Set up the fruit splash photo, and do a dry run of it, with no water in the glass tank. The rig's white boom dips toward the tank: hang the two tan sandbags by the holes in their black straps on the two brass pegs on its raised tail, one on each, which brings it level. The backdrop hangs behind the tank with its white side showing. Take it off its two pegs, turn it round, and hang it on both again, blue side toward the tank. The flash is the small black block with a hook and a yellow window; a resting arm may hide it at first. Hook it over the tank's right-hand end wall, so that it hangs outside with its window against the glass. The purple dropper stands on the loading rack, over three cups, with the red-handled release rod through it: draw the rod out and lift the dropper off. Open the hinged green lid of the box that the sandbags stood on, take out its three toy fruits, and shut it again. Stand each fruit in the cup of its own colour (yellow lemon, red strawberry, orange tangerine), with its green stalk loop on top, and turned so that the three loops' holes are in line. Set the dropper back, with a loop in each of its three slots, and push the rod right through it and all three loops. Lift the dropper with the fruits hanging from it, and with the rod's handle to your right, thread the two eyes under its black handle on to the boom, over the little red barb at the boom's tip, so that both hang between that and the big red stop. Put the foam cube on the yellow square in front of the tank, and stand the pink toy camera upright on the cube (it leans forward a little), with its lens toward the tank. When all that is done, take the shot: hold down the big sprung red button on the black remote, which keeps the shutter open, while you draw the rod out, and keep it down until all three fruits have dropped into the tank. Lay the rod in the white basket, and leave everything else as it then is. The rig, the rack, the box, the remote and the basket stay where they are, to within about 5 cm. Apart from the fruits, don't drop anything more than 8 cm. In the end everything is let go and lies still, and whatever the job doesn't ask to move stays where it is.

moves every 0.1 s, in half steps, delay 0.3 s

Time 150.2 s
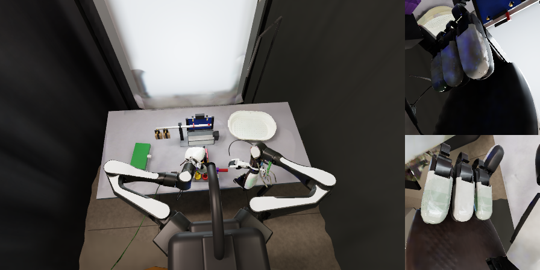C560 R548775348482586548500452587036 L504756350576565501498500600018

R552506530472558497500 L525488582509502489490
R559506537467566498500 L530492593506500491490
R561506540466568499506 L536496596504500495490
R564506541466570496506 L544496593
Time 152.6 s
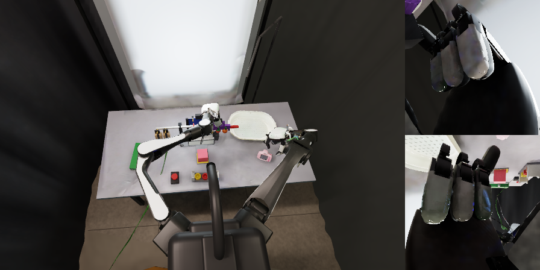C560 R604781385457574448548470418051 L523752416576565508490499599018

R513526491486566483500
R504526492491558487500
R497520492493540493500
R496514493495526496500
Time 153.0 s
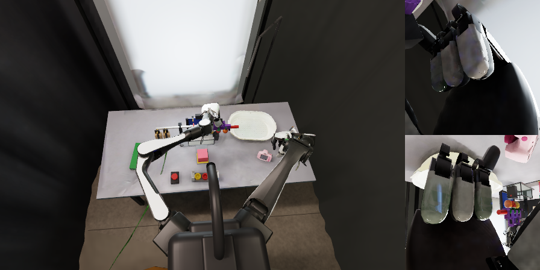C560 R611786385444575464499456410051 L524752416576564508490499600018

R497506495498512497500
R498504497
R498502497
R498502497
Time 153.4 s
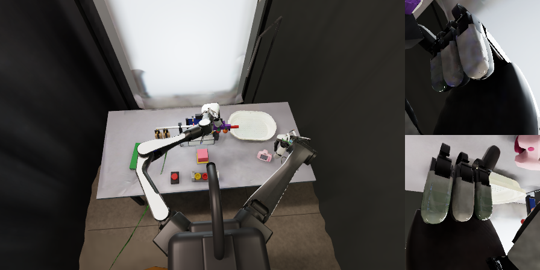C560 R611789385440577476474454415051 L524752416576564508490499600018

R498502497
R499502496
R499502496
R499502496
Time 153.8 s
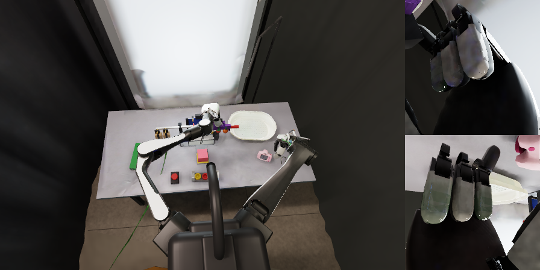C560 R611789385441577477473454416051 L524752416576564508491499600018

R498502497
R498502497
R498502497
R498502497
R499502496
R499502496
R499502496
R498502497 L499500498
R498502497 L497500499
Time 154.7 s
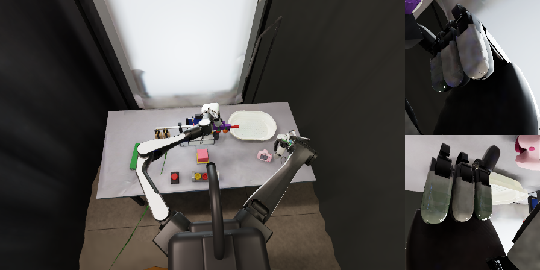C560 R611789385441577477473454416051 L523752416576564508490499600018

R498502497 L492500498
R498502497 L486500497502498499490
R499502496 L479500497
R499502496 L474502498
R499502496 L467504498
R498502497 L464504498
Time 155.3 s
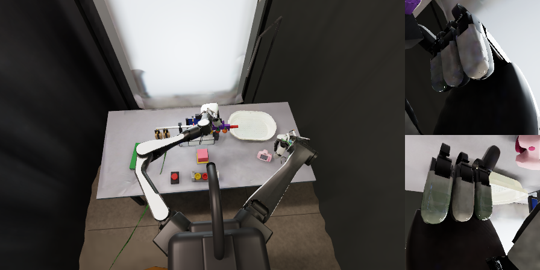C560 R611789385441577477473454416051 L522751416577564508490499599018

R498502497 L462504497
R498502497 L461504495
R499502496 L461502495
R499502496 L461502495
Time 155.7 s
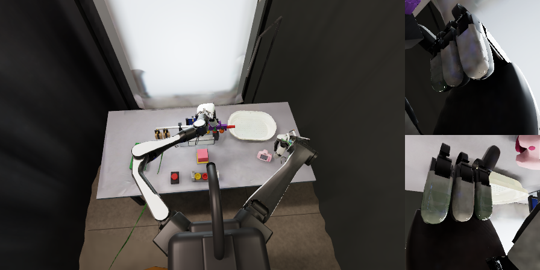C560 R611789385440577477473454416051 L517751415577564509490498599018

R499502496 L461502495
R499502496 L460504498
R498502497 L460504498
R498502497 L462504497
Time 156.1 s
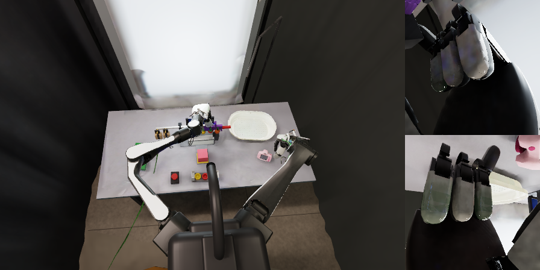C560 R611789385441577477473454416051 L510751414576564509490498599018

R498502497 L473502496
R499502496 L478504496
R499502496 L481504496
R499502496 L481504496
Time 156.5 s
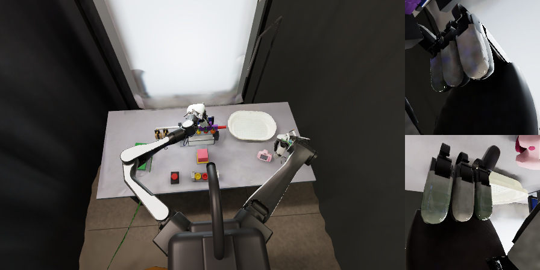C560 R611789385441577477473454416051 L504751414576564509490498599018

R498502497 L482504498
R498502497 L483504497
R498502497 L485506496
R499502496 L488506496
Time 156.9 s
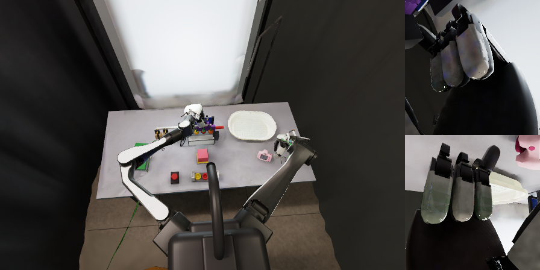C560 R611789385441577477473454416051 L500751414576564509489498599018

R499502496 L491506497
R498502497 L493506497
R498502497 L496506498
R498502497 L499504498
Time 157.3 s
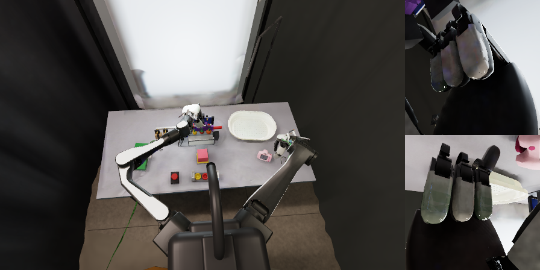C560 R611789385441577477473454416052 L498751414576564509489498599018

R499502496
R499504496
R499504496
R498502497
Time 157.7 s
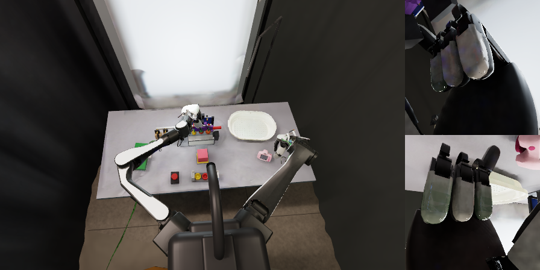C560 R611789385441577477473454416052 L497752413576564509489498599018

R498502497
R498502497
R498502497
R499504496
R499502496
R499502496
R498502497
R498502497
R496508493 L500506500
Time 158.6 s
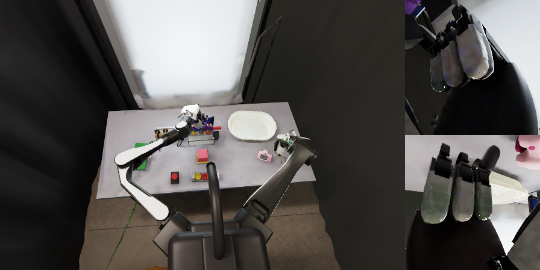C560 R611789385440577477473454416052 L497752413576564509489499599018

R493510493 L500510500
R486520490 L500508500500500500527
R480528489 L498504501500500500527
R475534485 L490496500500500500519
R473538482 L484492498498500501513
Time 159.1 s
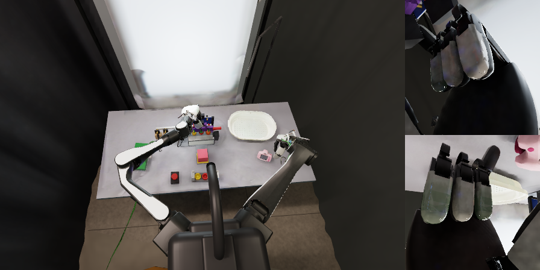C560 R610790385441577477472454416052 L497753413577564509490499599018

R480530485498502504500 L463476496498498501509
R484520487 L448464494500498500507
R492512491497502502460 L424484460502498511500
R494506495498502501460 L408510425503496522500
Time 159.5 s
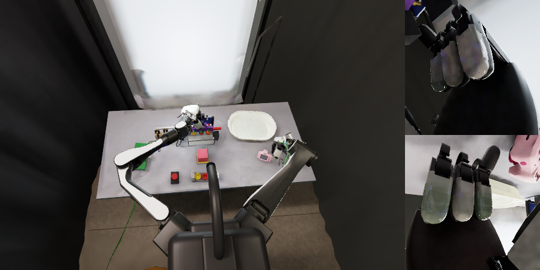C560 R607795383441578478472455415052 L496751413577564508491499600034

R498496497499500498460 L414544394497498531488
R498486497498500501475 L422564386492498534488
R495462496500498500479 L432576379488500535479
R494440499502498499479 L438578377486500533483
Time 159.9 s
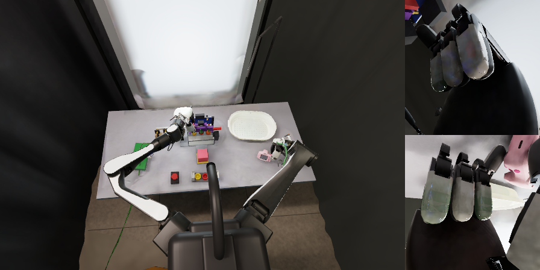C560 R606797382440577478472454416025 L484749404570571509492495600035

R451432502510494500479 L441578378485500535484
R410436506517490500490 L441578378484500537490
R366450502517490508490 L444580378481502537491
R354462498514490510490 L447584379481504537500
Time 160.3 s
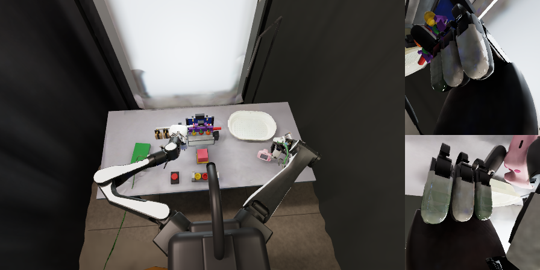C560 R604790382441577477473454416024 L473763381553585503494500600014

R345470496510488510490 L454584396482504534500
R342474496506484508490 L459582412481506532500
R339474498500484507490 L477564441486506522500
R336476498497482507490 L489548462490504514500
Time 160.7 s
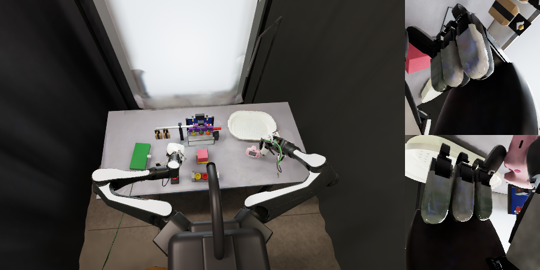C560 R582782383442579480480463410024 L464777360532594493494509599000

R334476497493480504490 L495526482496502508500
R335476496494476502490 L496512493
R332478495492474498490 L494504499
R332480495491474497490 L494502502
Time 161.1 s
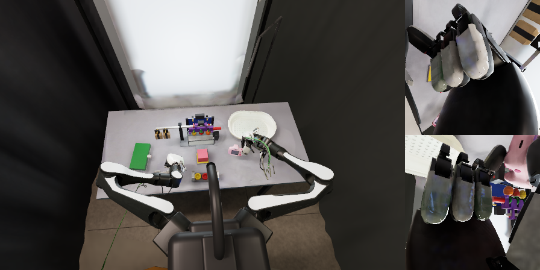C560 R555778383442578475489462408024 L460788349520597485496516599000

R344492495491476497490 L493502500
R361504495492478496490 L493502500
R402516494494482495490 L493500500
R433520495494486495490 L493500500
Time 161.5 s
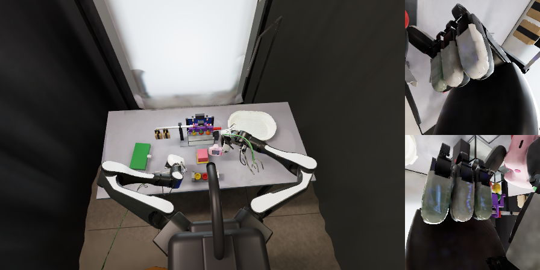C560 R526774383447577463501457410024 L460789349519597484496517599000

R469514497496494498490 L494502499
R487506499 L496502501
L496502501
L494500499
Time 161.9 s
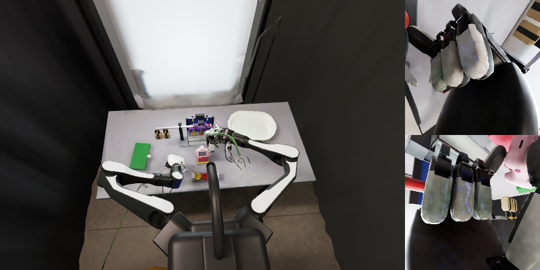C560 R510776382453576455509454412024 L460789349519597484496517599000

L493500500
L493502500
L493502500
L494502499
L496502501
L496502501
L494500499
L493500500
L493502500
R501506502 L493502500
R503510505499498498490 L496500501
R507522507497496499490 L496500501
R507528510497496502490 L494502499
R504524507 L494502499
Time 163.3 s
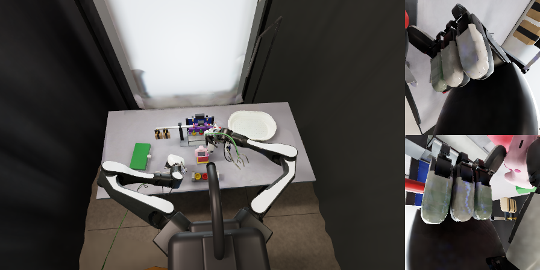C560 R509777383454576455509453412024 L460789349519597484496517599000

R502518503 L494502499
R500508500500500500532 L496500501
R499504498500500500532 L496500501
R499502498500500500526 L496500501
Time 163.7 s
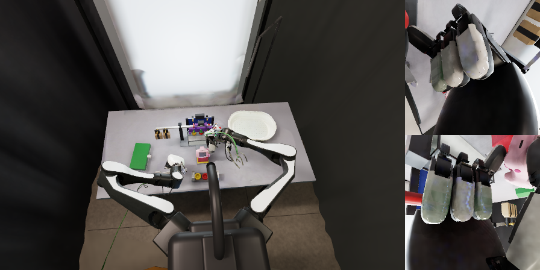C560 R510781384454575453511452413024 L460789349519597484496517599000

R499502498499500498515 L496502501
R500502500499500498510 L496502501
R502500499499500498507 L496500501
R502500499500500500506 L496500501
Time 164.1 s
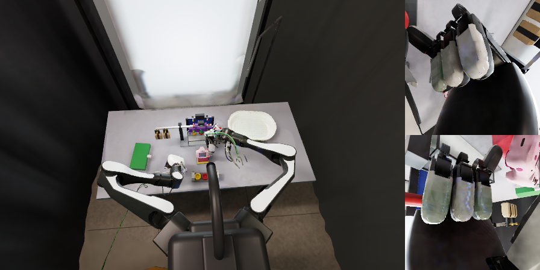C560 R510782384454575453512452413042 L460789349519597484496517599000

R501500497500500500505 L496500501
R501500497500500500505 L496500501
R504494502 L496500501
R510488508
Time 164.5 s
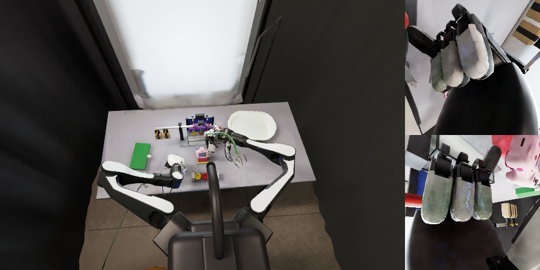C560 R510782384454575453511452413046 L460789349519597484496517599000

R520472518
R526456528
R549436544522486500500
R568426553543472500500
R563424575554488480494
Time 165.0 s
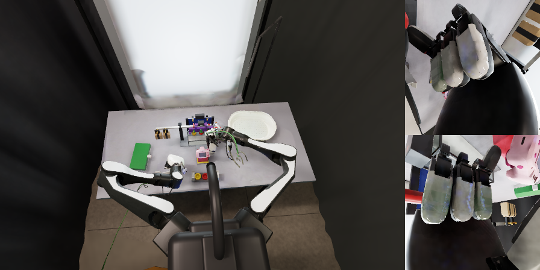C560 R512779385456575451513451414047 L459789349519597485496517599000

R554428594557510463494
R529452599550512466500
R503476593539506476500
R495500567523502484500
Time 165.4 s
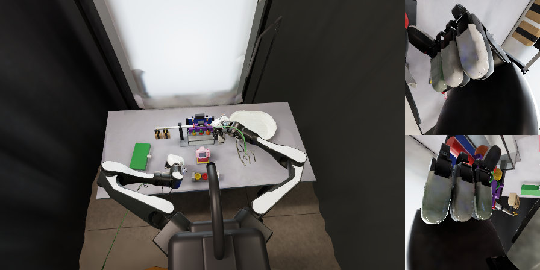C560 R525766399469591472517476404047 L459789349519597485496517599000

R498518543515502490500
R497516517505500497500
R501508504
hold
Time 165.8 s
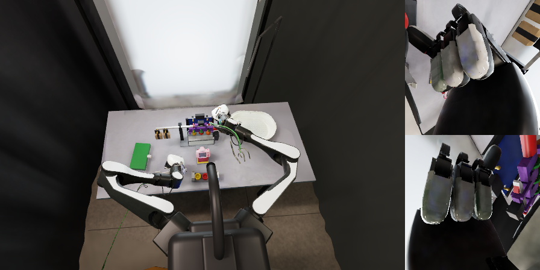C560 R526761415481598497511499401046 L459789349519597485496517599000

hold
hold
R497506499 L500506500
R496512501 L499512498
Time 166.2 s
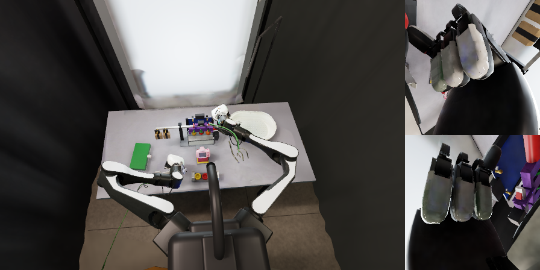C560 R526762417482598498511500401046 L459789349519597485496517599000

R491524501 L498526497
R490530500502502499500 L499532496
R490526500 L498528494
R492522498 L501520494
R493520500 L502514499
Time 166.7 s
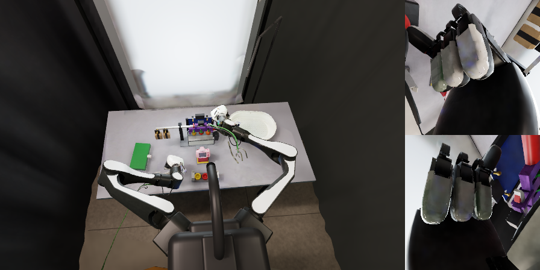C560 R525765417482598499511501401046 L459792349519597485495516599000

R494518499 L502514499
R494516499 L502512499
R494514499 L502512499
R496514501 L502514499
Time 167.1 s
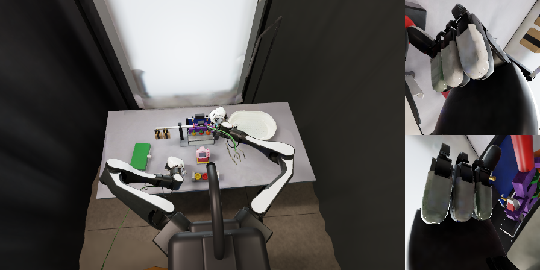C560 R524769417483599499510501401046 L459795349518597485495516599000

R496516501 L501516497
R496510501500500500460 L501516494
R497504499500500500460 L501516494
R500500500500500500471 L501514494494500499500
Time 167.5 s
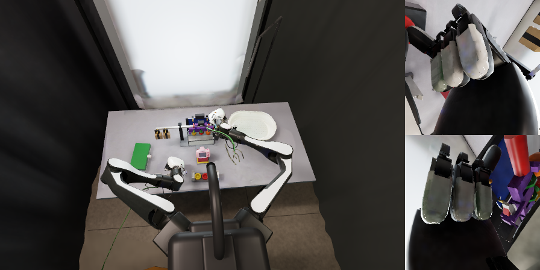C560 R523771417483599499510501401046 L459796349517598487496514599000

R500500500500500500485 L501514494493500497500
R501500502500500500486 L501514494493500497500
R500500500500500500486 L501514494494498499500
L501514494
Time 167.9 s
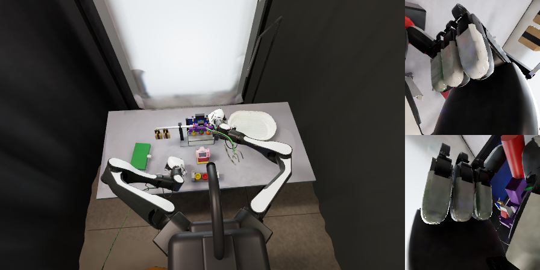C560 R522772417483599499510501401017 L459796350517598487496513599000

L501514494493500497500
L500514493493500497500
L500514493493500497500
L500514493
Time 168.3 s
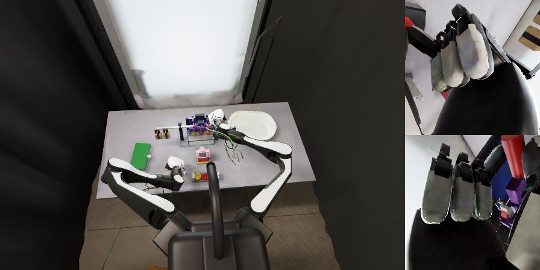C560 R522772417483599499511501401017 L459796350517598487496513599000

L502514492
L500514493
L500514493
L502514492
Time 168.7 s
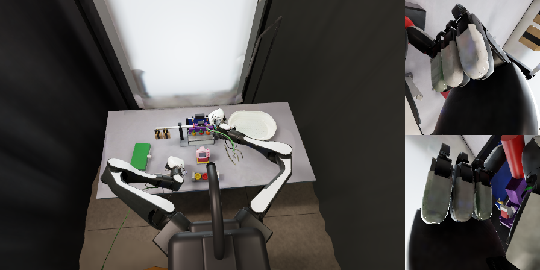C560 R522772417483599499511501401017 L459796350517598487496514599000

L502514492
L502514492
L500514493
L502514492
L502514492
L502514492
R506500501 L502514492
R511500502 L502514492
R524500503 L502514492
R537500504 L502514492
R552500506 L502514492
R561500507 L500514493
R566500508 L502514492
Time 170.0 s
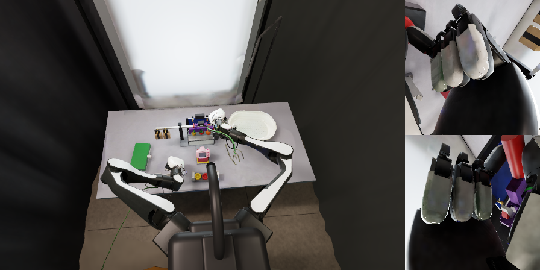C560 R523773417482598499511501401017 L459796350517598487496514599000

R568500507 L502514492
R568500507 L502514492
R567500505 L502514492
R567500505 L502514492
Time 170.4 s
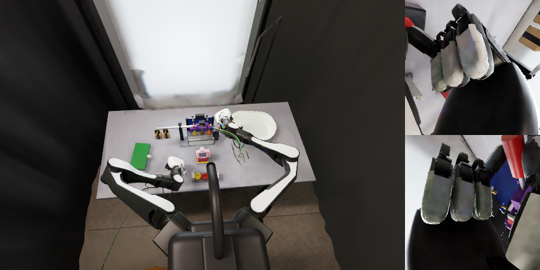C560 R533773418482598499511501401017 L459796350517598487496514599000

R567500505 L502514492
R565500507 L502514492
R565500507 L500514493
R545498506 L502514492
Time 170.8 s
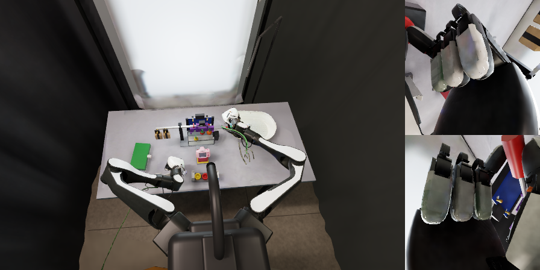C560 R543773419482598499512501401017 L459796350517598487496514599000

R542498505 L502514492
R538500506 L502514492
R537500504 L502514492
R529498504 L502514492
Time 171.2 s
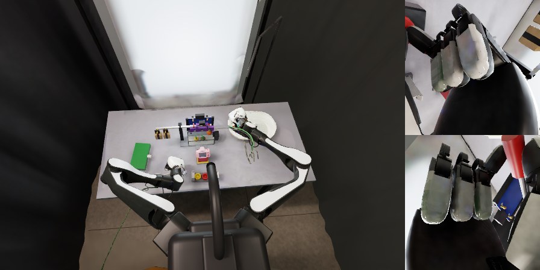C560 R552773420482598499511501401017 L459796350517598487496514599000

R526498502 L500514493
R521500503 L502514492
R521500503 L502514492
R521500503 L502514492
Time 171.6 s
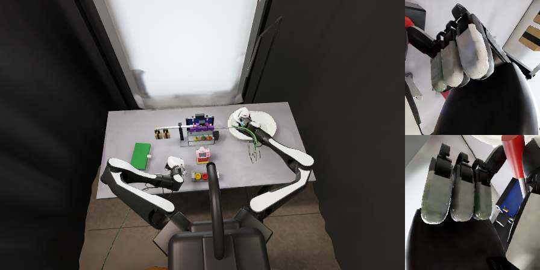C560 R557773420482598499511501401017 L459796350517598487496514599000

R518500502 L502514492
R517500503 L502514492
R518500502 L502514492
R513500501 L502514492
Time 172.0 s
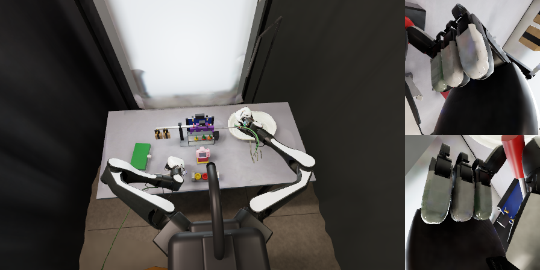C560 R560773421482598499511501401017 L459796350517598487496514599000

R508500502 L502514492
R504500502 L502514492
R503500501 L502514492
L502514492
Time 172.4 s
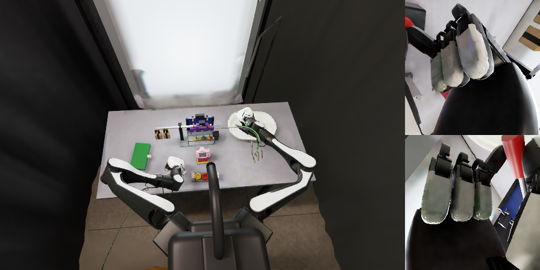C560 R562773421482598499511501401017 L459796350517598487496514599000

L502514492
L502514492
L502514492
L502514492
L502514492
L502514492
L502514492
L502514492
L502514492
L502514492
L502514492
L502514492
L502514492
L502514492
R503498493 L503508493
R505498487 L503502493
R515496473 L502484496
R519494460 L503468498
R550510466492520503490 L489436512506496501500
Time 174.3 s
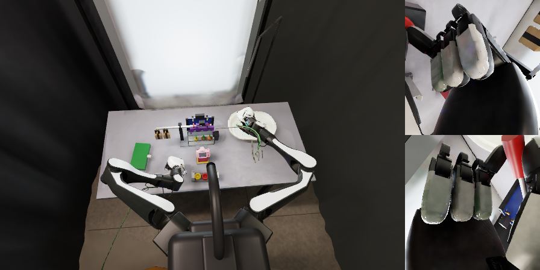C560 R563772421483598499510501401017 L459796350517598486496514599000

R579528480484540508490 L469412526513492505500
R599550517481550508490 L426416548521488513500
R606564549482554505490 L393430560523482516500
R602574564488550496490 L371446563523480520500
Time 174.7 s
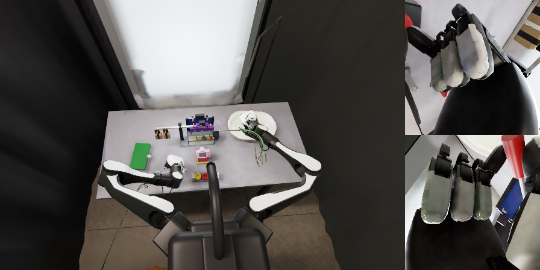C560 R568774414479598497503497400017 L458789350517597485495516599000

R585582565492544491490 L364450566523480520500
R560588549492530484490 L362452565522482521500
R538592535493520483490 L363454562519482521500
R512570518495508489490 L376458556516484520500
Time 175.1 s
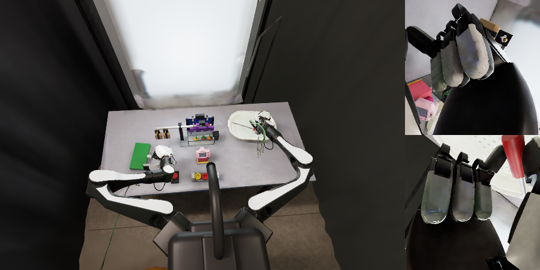C560 R589785422476597495469487406017 L440776361507600501485500599000

R493548507 L390464548514486517500
R492524503 L422474534511492512500
R498512501 L448484523506494508500
R501504502500502500524 L475492510
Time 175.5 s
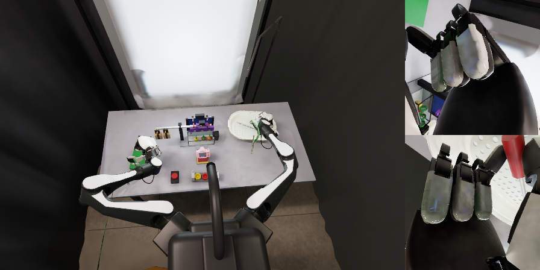C560 R597800428484598493456487411017 L416768373493599513476486596000

R501502502500502500524 L493498504
R501500502500500500518
R498500501500500500511
R497502499500500500508
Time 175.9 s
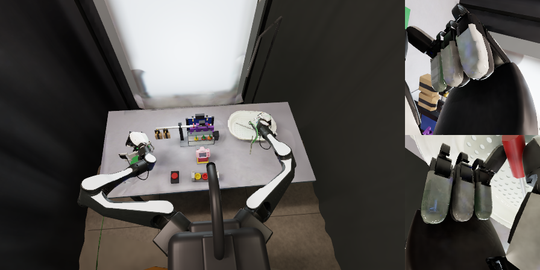C560 R596802428483598494456487411021 L406765377487598517472481594000

R497502499500500500506
R497502499500500500505
R499502498500500500505
R500500500500500500505
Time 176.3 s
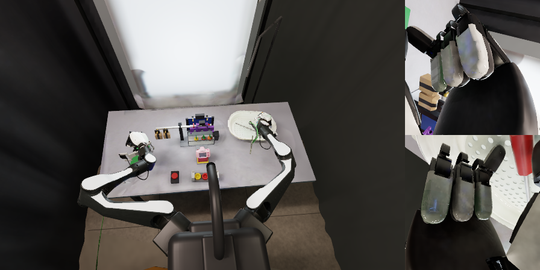C560 R596801429483598494456487411031 L406765377487598516472481594000

R500494500
R501486502
R506470501500500500506
R512454499500500500506
